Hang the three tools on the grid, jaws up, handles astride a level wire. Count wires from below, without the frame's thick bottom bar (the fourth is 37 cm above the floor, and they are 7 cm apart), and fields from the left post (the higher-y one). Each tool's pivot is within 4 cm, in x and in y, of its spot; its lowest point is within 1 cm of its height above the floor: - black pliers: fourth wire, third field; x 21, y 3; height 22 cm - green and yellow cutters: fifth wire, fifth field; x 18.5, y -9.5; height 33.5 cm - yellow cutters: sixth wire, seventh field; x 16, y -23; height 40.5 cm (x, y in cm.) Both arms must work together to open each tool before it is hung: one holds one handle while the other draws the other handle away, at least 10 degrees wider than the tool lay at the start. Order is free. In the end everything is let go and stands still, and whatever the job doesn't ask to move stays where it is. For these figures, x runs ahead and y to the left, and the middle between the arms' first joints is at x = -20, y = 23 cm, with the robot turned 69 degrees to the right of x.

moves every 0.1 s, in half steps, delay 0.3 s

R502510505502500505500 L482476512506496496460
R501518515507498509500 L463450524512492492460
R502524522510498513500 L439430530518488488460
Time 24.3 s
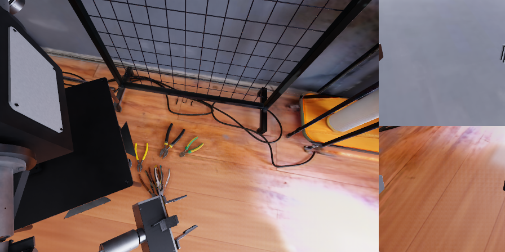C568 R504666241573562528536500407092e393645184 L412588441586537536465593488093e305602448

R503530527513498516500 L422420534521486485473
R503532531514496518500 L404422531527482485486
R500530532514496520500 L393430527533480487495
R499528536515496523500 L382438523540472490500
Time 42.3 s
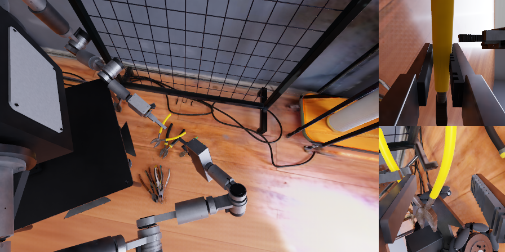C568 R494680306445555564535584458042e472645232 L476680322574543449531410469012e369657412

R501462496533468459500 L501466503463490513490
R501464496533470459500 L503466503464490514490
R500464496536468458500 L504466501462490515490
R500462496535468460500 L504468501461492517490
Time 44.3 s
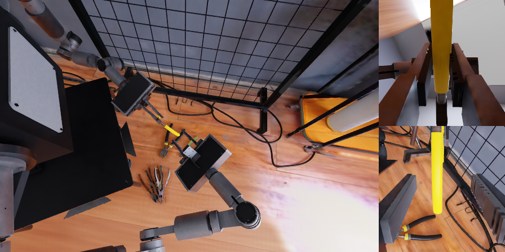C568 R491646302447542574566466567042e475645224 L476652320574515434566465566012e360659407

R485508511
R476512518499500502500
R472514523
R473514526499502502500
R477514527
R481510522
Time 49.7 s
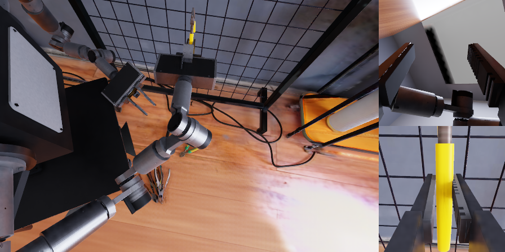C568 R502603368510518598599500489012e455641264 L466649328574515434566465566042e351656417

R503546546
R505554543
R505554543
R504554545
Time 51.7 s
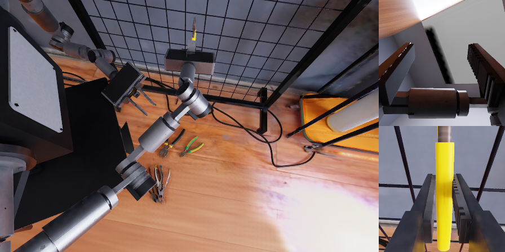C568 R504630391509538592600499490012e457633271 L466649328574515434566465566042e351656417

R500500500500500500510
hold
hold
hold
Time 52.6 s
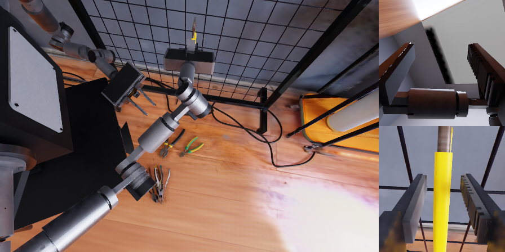C568 R504628390509537592600499490026e457634271 L466649328574515434566465566042e351656417

R505538431485502511500
R509564426481504516509
R511582427476506518509
R512598432471508521500
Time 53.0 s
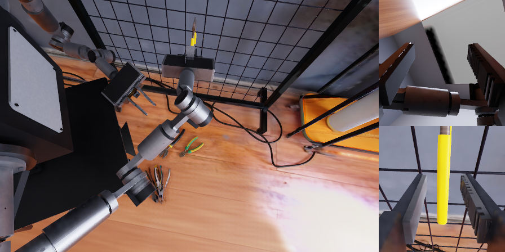C568 R503629380508541591600502491026e457637267 L466649328574515434566465566042e351656417

R511608438469510524500
R512612442467514524500
R511612444465516523500
R510608446466518521500
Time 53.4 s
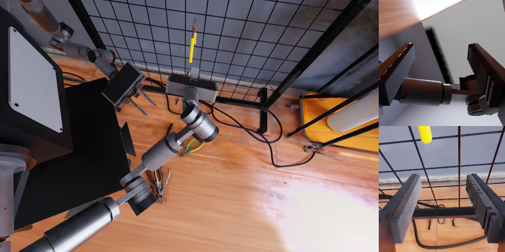C568 R505646365505558581598514484035e459640262 L466649328574515434566465566042e351656417

R509610443466522521500
R508610441467524517500
R509608439466526515500
R508606441470528512500
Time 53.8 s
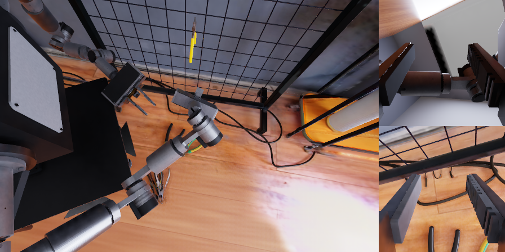C568 R507670353503577564591525466035e460641260 L466649328574515434566465566042e351656417

R509604439471530508500
R504608435472532506500
R503602437475532503500
R504602435478534502500
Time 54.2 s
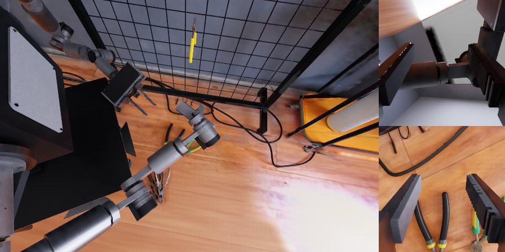C568 R509693341505590543579523443035e459643259 L466649328574515434566465566042e351656417

R503600432481534499500
R502586441486528499500
R498578444488526498500
R498558456493520497500
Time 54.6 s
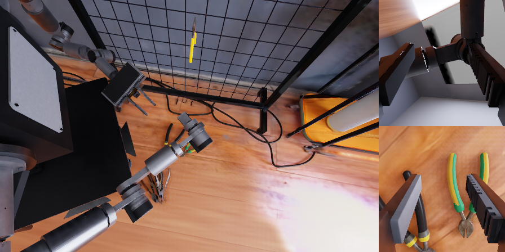C568 R510715327511596524560513421035e455646256 L466649328574515434566465566042e351656417

R497546464494514498500
R499526480496508499500
R500508494
hold
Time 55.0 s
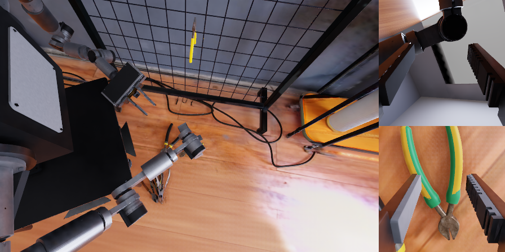C568 R510730316516598514546506411035e451649253 L466649328574515434566465566042e351656417

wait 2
R503510499
R504518500501502498500
R504528500
R507534498501502498500
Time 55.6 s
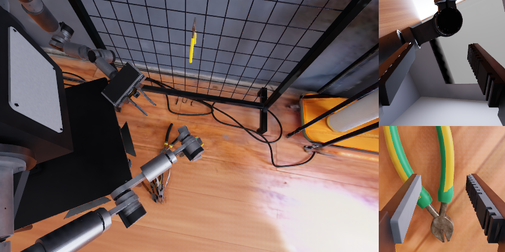C568 R510733315516598513544504410035e450650253 L466649328574515434566465566042e351656417

R504536500
R507534503
R505528504
R503518503
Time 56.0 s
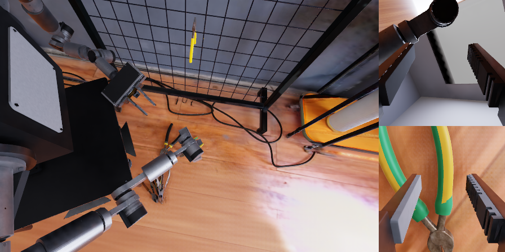C568 R511739314518598513542504410035e451650253 L466649328574515434566465566042e351656417

R501512503
R502510501
R500504500
hold
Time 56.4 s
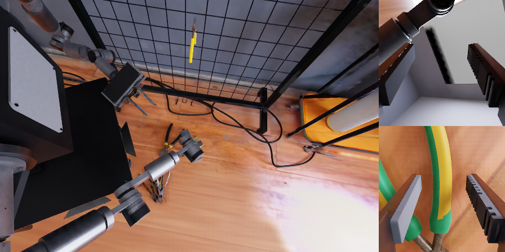C568 R512745315518598513542504409035e453648254 L466649328574515434566465566042e351656417

hold
hold
hold
R502504501
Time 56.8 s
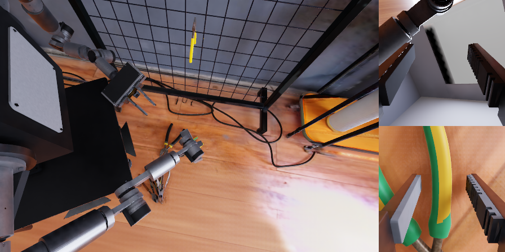C568 R513746315518597513542504410035e454648254 L466649328574515434566465566042e351656417

R502508501501498498500
R500506500
R500506500
R501506503
R500500500
R500500500
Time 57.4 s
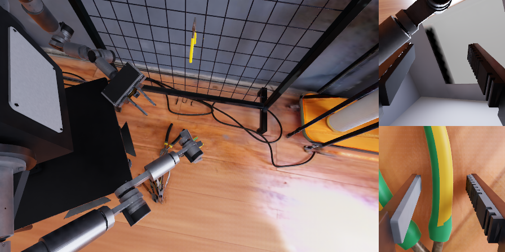C568 R513747315519597513543504410035e454648254 L466649328574515434566465566042e351656417

R498502499
R500496500
R498496499
hold
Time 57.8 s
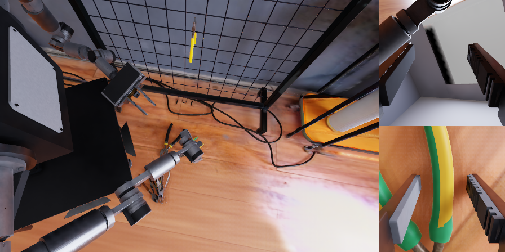C568 R513747315519597513543504410036e454648254 L466649328574515434566465566042e351656417

hold
hold
hold
R501500498500502500465
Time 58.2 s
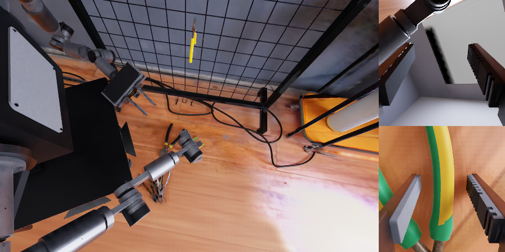C568 R512747315519597513543504410036e453648254 L466649328574515434566465566042e351656417

R500500500500502500465
R500498500500500500476
R500498500500500500487
R500490500500500500487
R500482500500500500487
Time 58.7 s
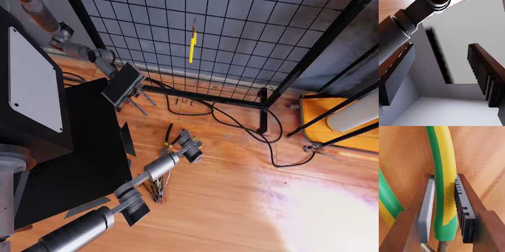C568 R512747315519597513543504410015e453648254 L466649328574515434566465566042e351656417

R500470500
R500464500
R497446507503498503490 L505506498515502495500
R494430515508496507490 L510514495528504487500
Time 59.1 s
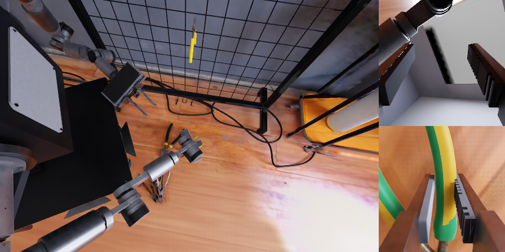C568 R512744315519597513542504410015e452649254 L466649328574515434566465566042e351656417

R488424519512492509490 L518520498539506483500
R487420523515488510490 L523524500547506479500
R482418523518484514490 L524532505554504478500
R482414523520480514490 L524532509556504477500
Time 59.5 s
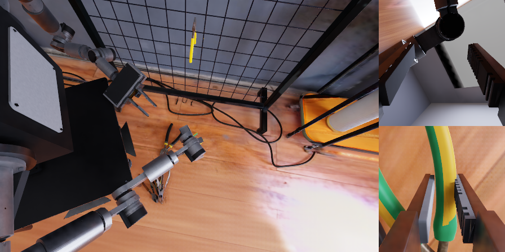C568 R511731317515597517545509411015e451650253 L467652328574520435565452559042e353657416

R479408520521476512490 L519536512556506477500
R478404517521474512490 L515538512558506477500
R472404517520470510490 L510540513558504477500
R468406516519468507490 L508538512554504478500
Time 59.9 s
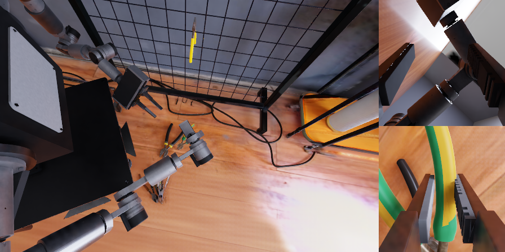C568 R507713322503595532555525421015e453649252 L472659330576533443556423531042e359658413

R464412516515470506490 L509532510546506481500
R463422513513472505490 L509526510541504484500
R467438509511476504490 L508520507534504485500
R472450506508480501490 L506514502526504489500
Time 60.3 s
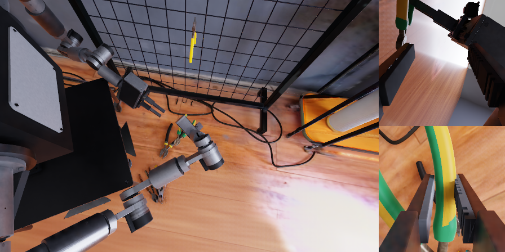C568 R501693325487589544569540439015e458647252 L475667332580541456542410494042e360658410

R484474502504488500490 L504506501513502494500
R496492500
hold
hold
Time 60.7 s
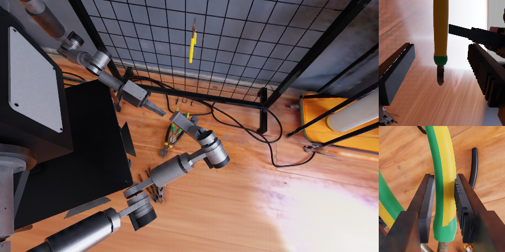C568 R494681327478586547577545454015e461645253 L476670334583542463533410472042e361659408

hold
L510504497
L518510492
L528514487
L534514483
L537516482
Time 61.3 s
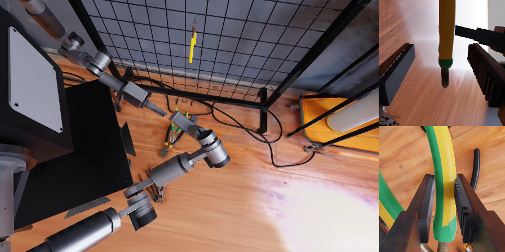C568 R494681327478585547577545455015e461644253 L477672333583542463533410471042e362659407

L539516483
L531512486
L523508490
L516506493
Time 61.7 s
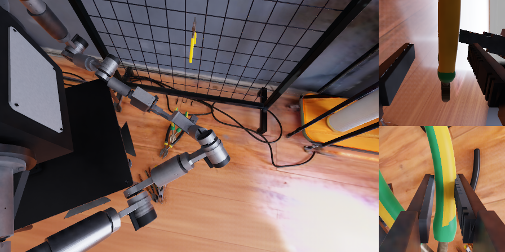C568 R494681327478585547577545455015e461644253 L485676330583543463533410471042e367659404

L510502495
L503500497500500500460
L500500500500500500460
L500500500500500500469
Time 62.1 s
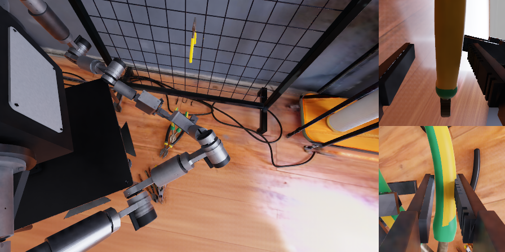C568 R494681327478585547577545455015e461644253 L489677328583542463533410471042e371659401

L500500500500500500482
L500500500500500500485
L500500500500500500486
L500500500500500500486
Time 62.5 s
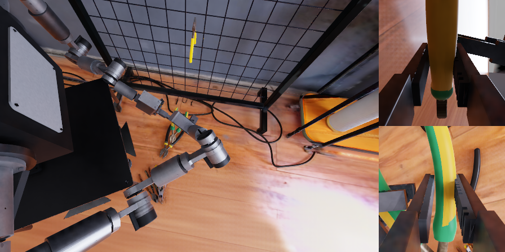C568 R494681327477585547577545455015e461644253 L489677328583542463533410472016e371659401

R505502498497510503490
R508506495492518505490
R513508490488528508490
R514510486487534510490
R512510485487534510490
R512510485487532510490
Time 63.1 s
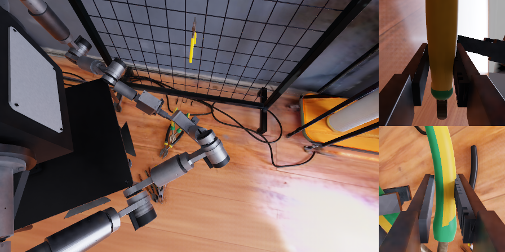C568 R495682326480587546571545446015e461644254 L489677328583542463533410472016e371659401

R509506488490524509490
R505504491493516506490
R501502496497508501490
hold
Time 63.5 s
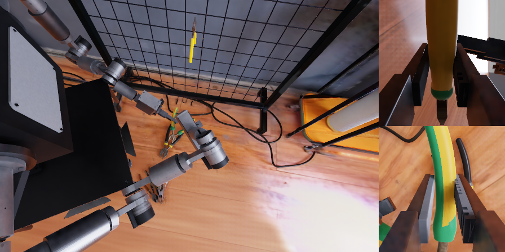C568 R498684323484589542552544427015e460644255 L489677328583542463533410472016e371659401

hold
hold
hold
R500500500500500500529
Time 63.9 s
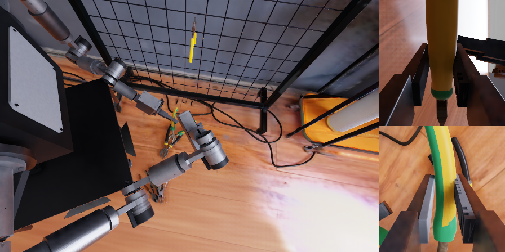C568 R499684322485590541548543423015e459644255 L489677328583542463533410472016e371659401

R500500500500500500529
R500500500500500500521
R500500500500500500508
hold
hold
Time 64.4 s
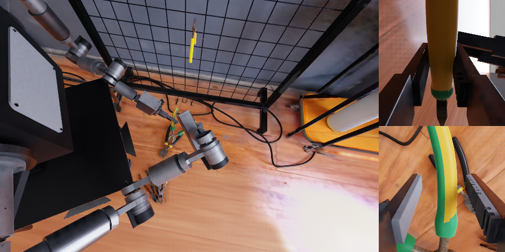C568 R498684322485590541548543423038e459644255 L489678328583543463534410471016e371659401

hold
R501490496
R504480491
R505470487
R507466483
R509452482505488491500 L490486503489496500490
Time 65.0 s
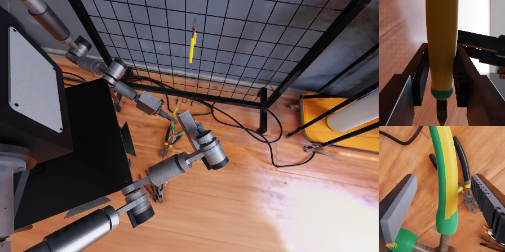C568 R498683322484590541548543423042e460644255 L489678328583543463534410471016e371659401

R512440481513476484500 L483470506479494498490
R509438482516468476500 L473460509473496498490
R507442483518462470500 L470454512468496498490
R504452484519456467500 L470456510468496500490
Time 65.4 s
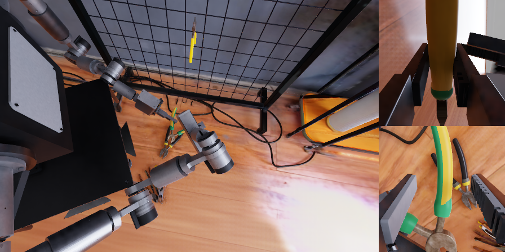C568 R500674318486589543554543428042e463643254 L488675328583540462533409477016e369659402

R501462486519454467500 L473458509470496501490
R497464486519454467500 L475456510470496501490
R494466489519454467500 L478460507471498502490
R489468489520452465500 L481458504470498501490
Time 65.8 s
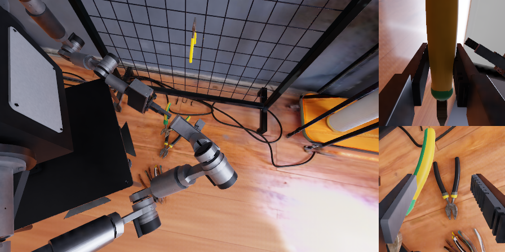C568 R501663316491586551578538451042e466643250 L483667329585531457533406496016e362659406

R485468490519452467500 L484458502471498502490
R481468488519452467500 L483458500471500502490
R478468489521452467500 L482458497470502501490
R472468489520452469500 L479460494469502503490
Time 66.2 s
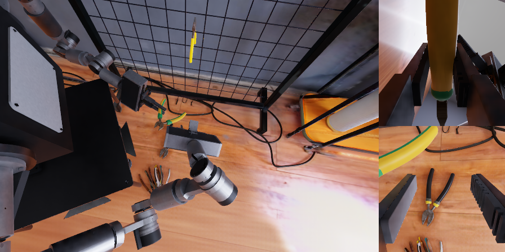C568 R499654313491579561598516493042e468645242 L478656331586520452534408521016e356659409

R470466488522452470500 L478462491470502506490
R466468489524452471500 L475472488471504508490
R459468489525450473500 L472476485469506507490
R455468489526452476500 L467486481471506508490
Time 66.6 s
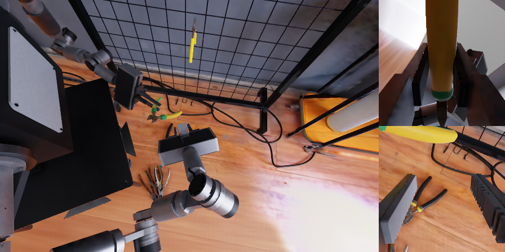C568 R494647311485571569595490531042e469647236 L473647330585511448536416541016e352658412

R452470490526452478500 L467492479472506511490
R454474491524458482500 L471496480477504510490
R459476490523464485500 L472500483479504509490
R468480490520472488500 L478502485482504508490
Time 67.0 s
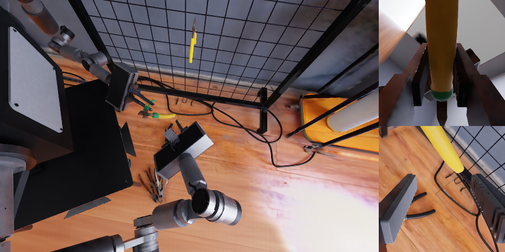C568 R485640309472561574573463558042e470647232 L468642327582504443542429557016e349657414

R475484492516478491500 L485502490487502506490
R486492497508488495500 L491500496494500504490
R496498499
hold
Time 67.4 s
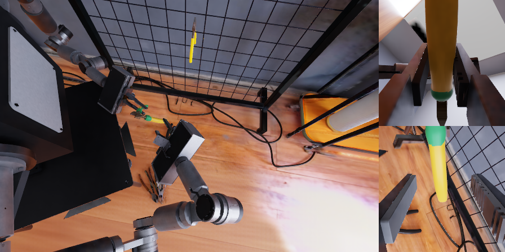C568 R477635307459552575552446566042e469648231 L462642323581500441548441565016e347656416

hold
hold
R492504505
R485510511499502502500
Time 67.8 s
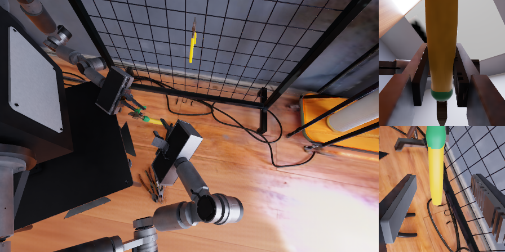C568 R476635306457551575549444567042e469648231 L461643323580501440549443566016e346656415

R479516515497502503500
R475518520497502503500
R474516524
R475516527
R481512522
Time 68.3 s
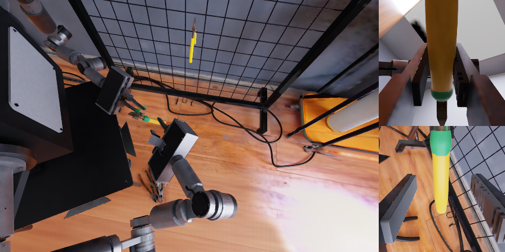C568 R472637309457551574550445567042e466649232 L461643323580501440549443566016e346656415

R485508518
R491504512
R495504509
R499502504499500502460
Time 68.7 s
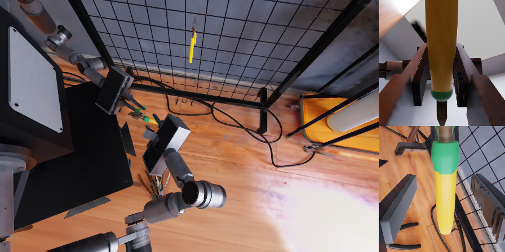C568 R468640313457552574551446567042e462651233 L461643323580501440549443566016e346656415

R500500500499500502460
R500500500500500500469
R500500500500500500482
R500500500500500500486
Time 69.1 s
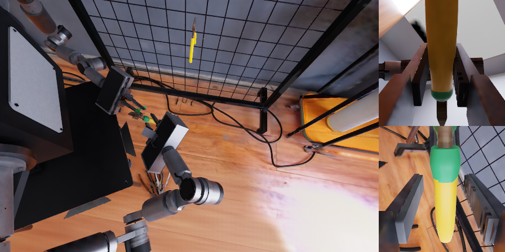C568 R467640315457551574551446567025e461652234 L461643323580501440549443566016e346656415

R500500500500500500486
R500500500500500500486
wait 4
L501502498500502500528
L500500500500500500528
L500500500500500500521
L498504499500500500508
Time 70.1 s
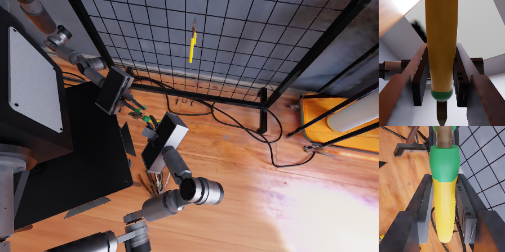C568 R467640315457551574551446567016e461652234 L461642323580501440549443566018e346656415

hold
hold
hold
L491500507
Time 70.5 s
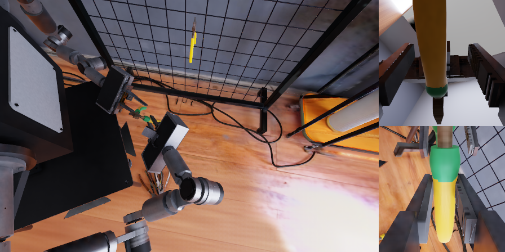C568 R467640315458552574551446567016e461652234 L461641323581500441549443567042e346656416

L482500514
L471502521
L464502527
R523496513495512507490 L466502526
R548494525491524512490 L467502524
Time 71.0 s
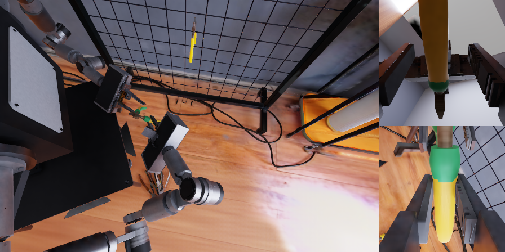C568 R467640315458552574551446567015e461652234 L459642325580500441549443566042e344654418

R557486548490532520490 L476502517
R556478567490538526490 L485500511
R525468589493534529490 L493500506
R494460603497528531490
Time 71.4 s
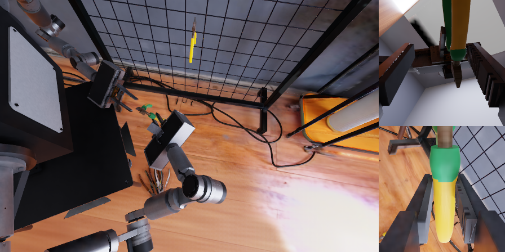C568 R473640319463553576563453563016e462650237 L451642329580500440549443566042e338650425

R484460608499530530490
R483458609499532530490
R482458607503532527490
R485460604506534524490
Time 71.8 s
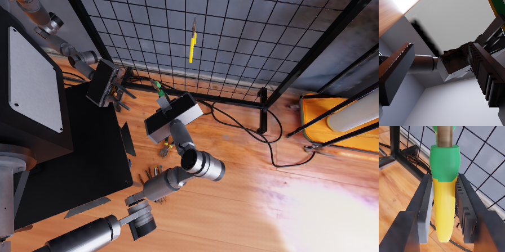C568 R477633338472549582585474545016e461647249 L450642331580500440549443566042e337649427

R486464591507530520490
R489470577509524516490
R489472562510520513490
R493478547507518509490
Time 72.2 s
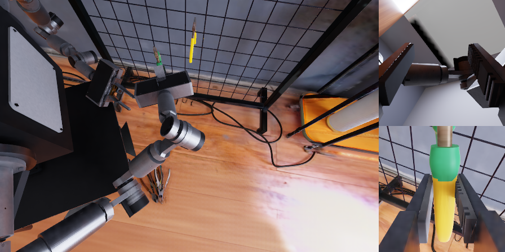C568 R475625360484543589597491522016e452644262 L450642331580500441549443566042e337649427

R494488526504508506490
R497496507
hold
hold
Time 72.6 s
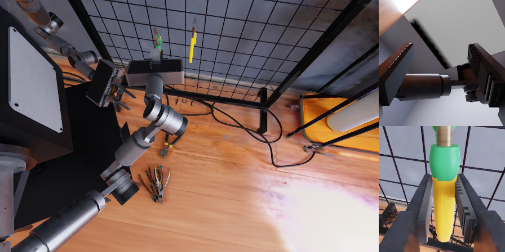C568 R473620372493537593600500507016e443643268 L450642331580500441549443566042e337649427

hold
R502500518
R503500536503500499490
R500516545
R497532546503500499490
R497544546
